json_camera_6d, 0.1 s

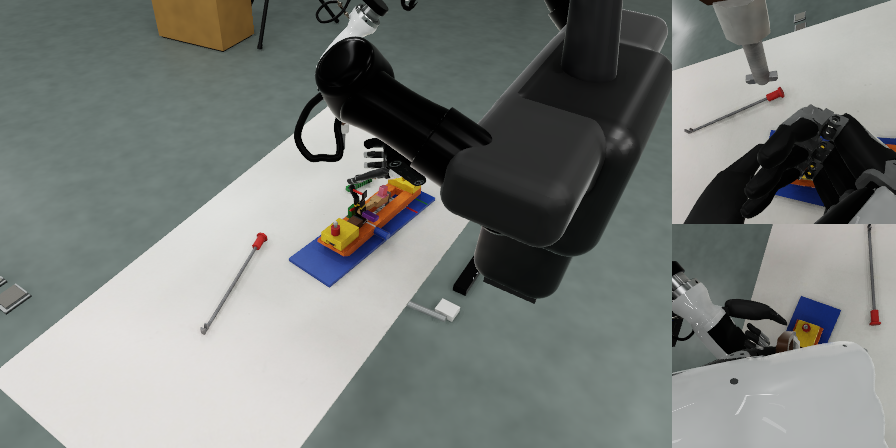R 13 -234 1038, 5 98 19, -93 -2 37, 7, tips -36 131 217, -31 155 203, -40 120 158, -60 125 150, -80 130 142. L 36 -93 1102, -75 42 51, 45 -24 86, 34, tips 36 120 223, 31 170 207, 41 123 159, 61 128 151, 82 134 144. Camera 841, 0 -76 -65
{"right": {"position": [0.013, -0.234, 1.038], "rotation": [-0.370, 0.194, -0.909, -0.928, -0.022, 0.373], "gripper": 0.007, "thumb": [-0.036, 0.131, 0.217], "index": [-0.031, 0.155, 0.203], "middle": [-0.040, 0.120, 0.158], "ring": [-0.060, 0.125, 0.150], "little": [-0.080, 0.130, 0.142]}, "left": {"position": [0.036, -0.093, 1.102], "rotation": [-0.483, -0.876, 0.010, 0.455, -0.241, 0.858], "gripper": 0.034, "thumb": [0.036, 0.120, 0.223], "index": [0.031, 0.170, 0.207], "middle": [0.041, 0.123, 0.159], "ring": [0.061, 0.128, 0.151], "little": [0.082, 0.134, 0.144]}}

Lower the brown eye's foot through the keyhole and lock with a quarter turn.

{"right": {"position": [0.016, -0.229, 1.057], "rotation": [-0.394, 0.212, -0.894, -0.918, -0.043, 0.395], "gripper": 0.000, "thumb": [-0.036, 0.131, 0.218], "index": [-0.031, 0.155, 0.204], "middle": [-0.040, 0.120, 0.158], "ring": [-0.060, 0.125, 0.150], "little": [-0.080, 0.130, 0.142]}, "left": {"position": [0.036, -0.093, 1.102], "rotation": [-0.481, -0.877, 0.010, 0.455, -0.240, 0.857], "gripper": 0.040, "thumb": [0.036, 0.121, 0.223], "index": [0.031, 0.170, 0.207], "middle": [0.041, 0.123, 0.159], "ring": [0.061, 0.128, 0.151], "little": [0.082, 0.134, 0.144]}}
